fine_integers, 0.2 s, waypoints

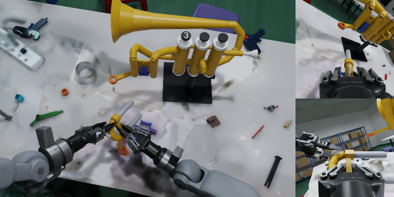R 361 222 168, 39 91 10, 88 -34 -35, 14. L 349 252 208, 73 -45 -52, -8 -81 58, 44. Camera 95 58 1046, 41 9 -91, 21 -98 0
36057,22212,16811,-14856,-6386,-12925,1400,34900,25244,20812,23079,2279,10357,4351

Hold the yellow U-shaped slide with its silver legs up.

36075,22245,16933,-14828,-6377,-12943,0,34965,25079,20790,23051,2256,10368,4354
